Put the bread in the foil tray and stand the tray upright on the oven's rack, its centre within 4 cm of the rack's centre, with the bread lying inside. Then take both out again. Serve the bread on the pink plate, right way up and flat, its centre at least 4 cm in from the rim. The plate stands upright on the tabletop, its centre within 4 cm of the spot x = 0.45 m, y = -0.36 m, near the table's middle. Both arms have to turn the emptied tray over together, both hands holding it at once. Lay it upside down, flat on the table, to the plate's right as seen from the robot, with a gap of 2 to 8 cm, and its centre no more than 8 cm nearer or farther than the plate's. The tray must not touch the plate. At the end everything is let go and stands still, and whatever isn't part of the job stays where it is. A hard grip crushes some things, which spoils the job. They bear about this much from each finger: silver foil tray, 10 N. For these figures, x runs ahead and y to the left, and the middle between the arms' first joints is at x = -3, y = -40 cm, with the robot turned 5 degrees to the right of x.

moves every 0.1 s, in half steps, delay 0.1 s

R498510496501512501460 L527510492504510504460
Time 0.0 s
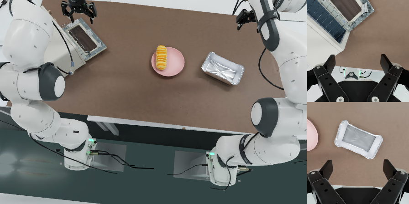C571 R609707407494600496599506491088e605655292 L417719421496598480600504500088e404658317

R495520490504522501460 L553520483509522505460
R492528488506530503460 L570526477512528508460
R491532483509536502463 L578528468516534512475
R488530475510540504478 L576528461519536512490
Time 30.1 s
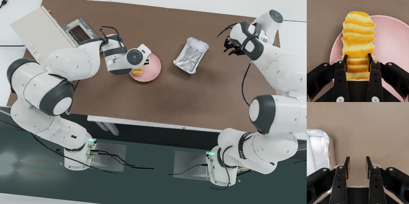C571 R605761413477597513585526454030e604655294 L479785406497591541600500507038e414658313

L503506503
L503506500
L503504500
L503504500
L503504500
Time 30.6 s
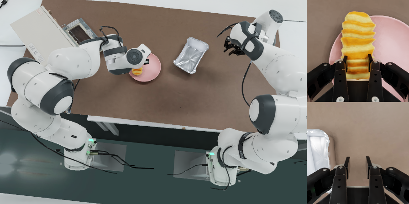C571 R605761413477597513585526454030e604655294 L479785406497591541600500507038e414658314

hold
hold
hold
L499496499
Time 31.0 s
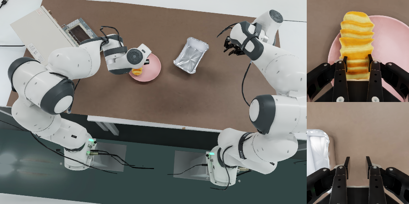C571 R605761413477597513585526454030e604655294 L480785406498591541600499507038e414658314

L499490499
L497458497
L497428497
L497398497
L493374496
L491392489
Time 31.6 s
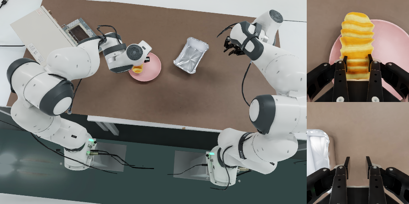C571 R605761413477597513585526454030e604655294 L481780408499592539600498507038e414658312

L491422481
L493456472
L496476472
L496486472
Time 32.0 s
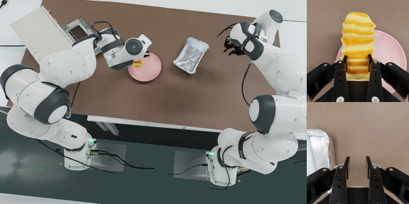C571 R605761413477597512585526454030e604655294 L480771409498591541600499507038e412656306

L495484476
L492484482
L492486488
L493492496
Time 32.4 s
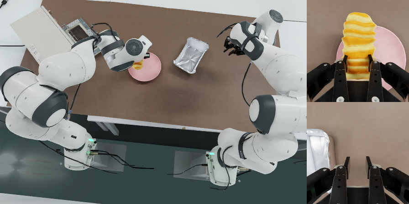C571 R605761413477597512585526454030e604655294 L480769406498592540600500506038e411656304

L496498502
L499504504
L502506504
L504506504
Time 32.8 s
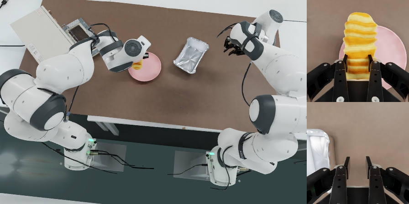C571 R605761413477597512585526454030e604655294 L479768406497591541600500507038e410655301

L507506504
L507504504
L507504504
L507504504
L507504504
L506504505
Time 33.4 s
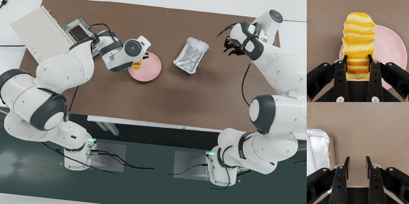C571 R605761413477597512585526454030e604655294 L479768405497591541600500507038e410655302

L506502505
L506500505
L504498504
L503498503
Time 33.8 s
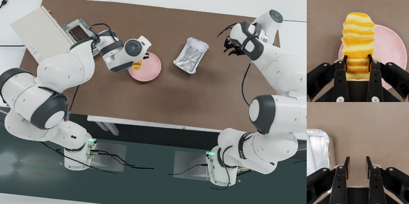C571 R605761413477597512585526454030e604655294 L480769406497592540600500507038e411655302

hold
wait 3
L526490505499506501500
L554480509499512501500
L566478511497514503500
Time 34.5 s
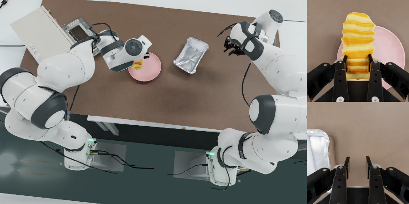C571 R605761413477597512585526454030e604655294 L481768406498591541600499505038e411656303

L578488512494514503500
L587498512494516503500
L593506514492518503500
L597508515493520505500
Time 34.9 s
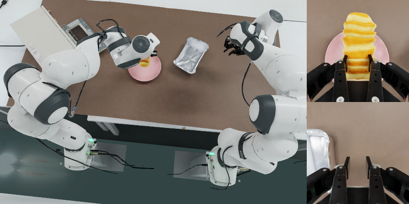C571 R605761413477597512585526454030e604655294 L493765408502591541600499497038e414657308

L600508518493520505500
L599506520493520505500
L600504521495520506500
L599502522496520504500
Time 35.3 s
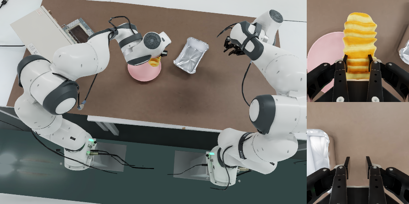C571 R605761413477597512585526454030e604655294 L507766410506593537599499487038e419660317

L597502524496520504500
L597500524496522504500
L597500527497522506500
L597500527499520504500
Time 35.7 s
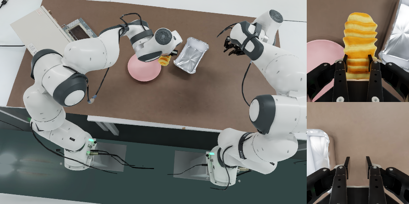C571 R605761413477597512585526454030e604655294 L522767412509594534597499477038e425665325

L600498527499520504500
L599498528499520504500
L598498530500522506500
L599498531500522506500
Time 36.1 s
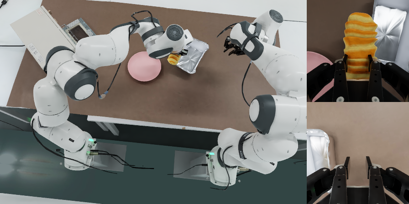C571 R605761413477597512585526454030e604655294 L536767414512594530594498467038e431672333

L601498532499520504500
L601498532499520504500
L592514533500518503500
L582532532500516503500
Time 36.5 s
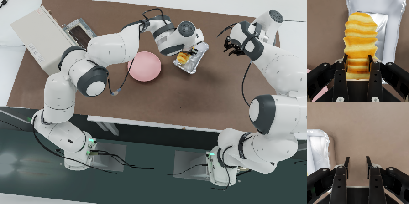C571 R605761413477597512585526454030e604655294 L550768416514595527590499457038e439681339

L558548529501510501500
L534554525503506503500
L515550522
L507538522
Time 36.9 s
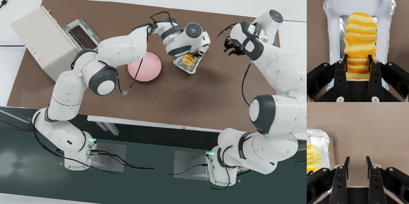C571 R605761413477597512585526454030e604655294 L559778417515596524588498452038e446690344

L502526521507502501500
L501508520507500501500
L502504518507500501500
L502502518507500498500
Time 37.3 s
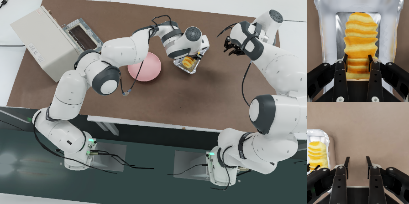C571 R605761413477597512585526454030e604655294 L559784417515596524587499451038e447694345

L502502518507500498500
L501506517507500498500
L499508516507500501500
L498510514507498501500
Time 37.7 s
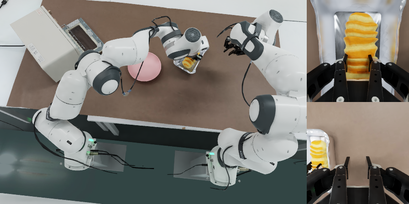C571 R605761413477597512585526454030e604655294 L559786418515596524587498451038e448695346

L498504514507498501500
L498500514507498501500
L496496516507498501500
L495496517506498500500
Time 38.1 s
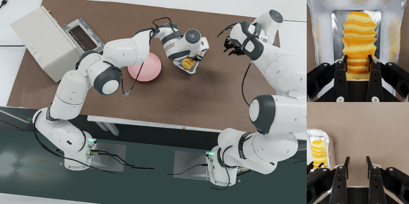C571 R605761413477597512585526454030e604655294 L560788417515596524587499450038e448696346

L495494517506498500500
L495494517506498500500
L495496514506496500500
L495496512
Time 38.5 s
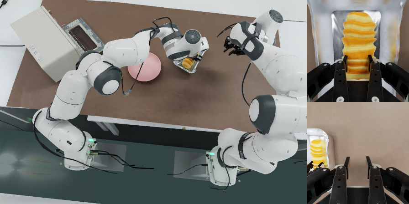C571 R605761413477597512585526454030e604655294 L560788418515596525587499450038e448696346

L496496507
L499498501
L500498500
hold
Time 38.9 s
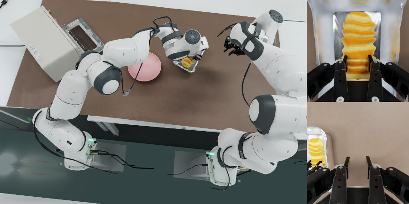C571 R605761413477597512585526454030e604655294 L559788420515595527587500452038e448696346

hold
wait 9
L500498497500500500529
L500498497500500500529
L500498497500500500528
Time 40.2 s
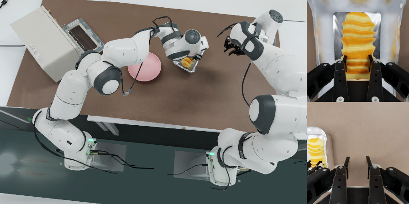C571 R605761413477597512585526454030e604655294 L559787420515595527588500452045e448696346

L500498497500500500515
L499458499
L497418497
L494386495500504503500
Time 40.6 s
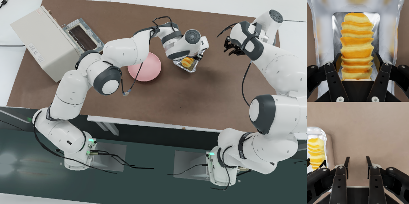C571 R605761413477597512585526454030e604655294 L560786420516595527588499452067e448695346

L488370486500508506500
L482400475505524513465
L479438464508538515465
L474478457509546519467
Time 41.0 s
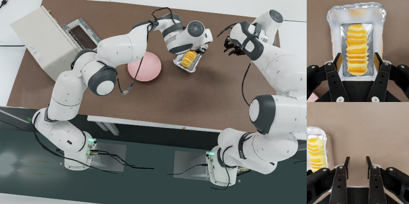C571 R605761413477597512585526454030e604655294 L560768420516594531585503448057e445689343

L468504455512550522483
L466512458515552522500
L466510460516554520500
L466506460518554519500
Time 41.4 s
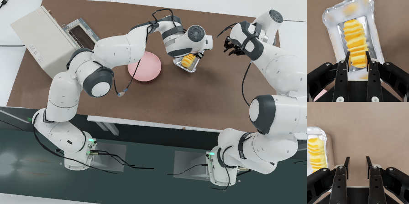C571 R605761413477597512585526454030e604655294 L558767414514593533570514430032e443684340

L463502461519554520500
L460500461519554520500
L460500461518552522500
L460500461518552522500
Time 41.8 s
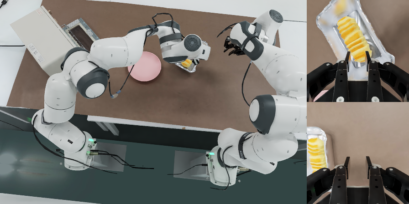C571 R605761413477597512585526454030e604655294 L555767409516591538548527416032e439679337

L461500462519552520500
L463500463519552520500
L462500465519552520500
L462500465519552520500
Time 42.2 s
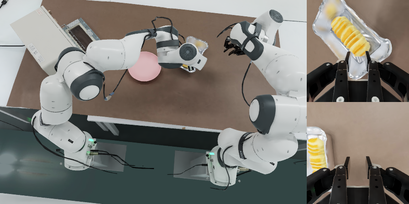C571 R605761413477597512585526454030e604655294 L553768404518589542523538410032e436675334

L462500465519552520500
L462498465519552520500
L462498465519552520500
L463496466519552520500
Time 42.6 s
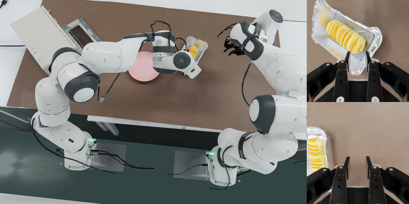C571 R605761413477597512585526454030e604655294 L550769399522586546496547412032e433671330

L463496469519550520500
L468496479515536516500
L472502486510526512500
L477506490509520508500
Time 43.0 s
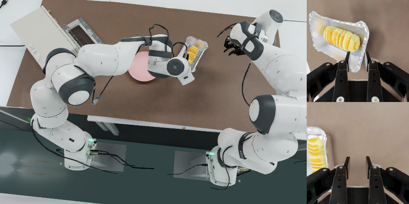C571 R605761413477597512585526454030e604655294 L547769394525584547473553420032e430668327

L481510494507518507500
L483512495507516507500
L483512498507516507500
L483510498507514507500
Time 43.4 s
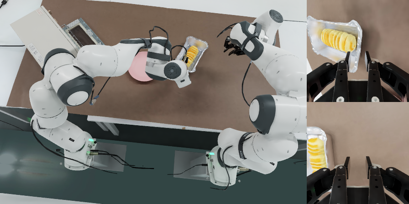C571 R605761413477597512585526454030e604655294 L546771392527584548465555424032e429667327

L486506501506512505500
L486502503503508506500
L488496508503506503500
L489494509
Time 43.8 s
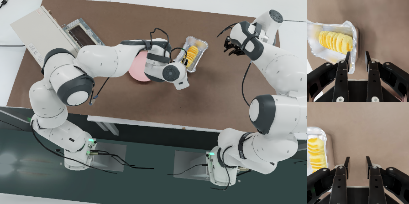C571 R605761413477597512585526454030e604655294 L545773391527583548461555426032e429667327

L489494509
L489494509
L490494508
L492494503
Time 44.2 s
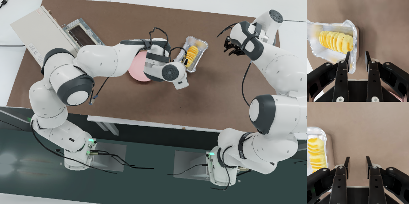C571 R605761413477597512585526454030e604655294 L545773392528583548460555427032e429667327

L496496499
L498498496
hold
hold
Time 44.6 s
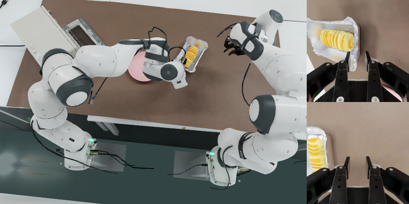C571 R605761413477597512585526454030e604655294 L543772392528583549459556428032e428667326

L503502497
L503502500
hold
hold
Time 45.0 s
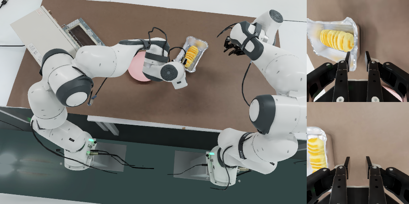C571 R605761413477597512585526454030e604655294 L543772392528583549459556428032e428666326

hold
hold
hold
hold
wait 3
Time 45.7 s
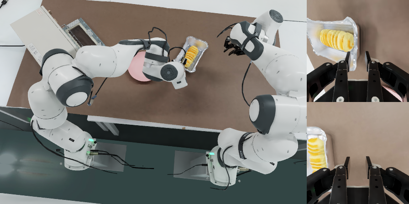C571 R605761413477597512585526454030e604655294 L543772392528583549459556428032e428666326

hold
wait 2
L503502508499498501500
L502502515
L502502515
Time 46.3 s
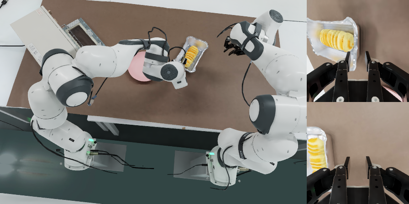C571 R605761413477597512585526454030e604655294 L543772392528583548460556427032e428666326

L502504513
L506520514
L512536519
L517548526
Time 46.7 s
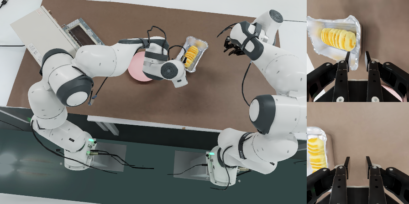C571 R605761413477597512585526454030e604655294 L543772394527583548460556427032e429667327

L520558532
L523560534
L524560536
L527558536
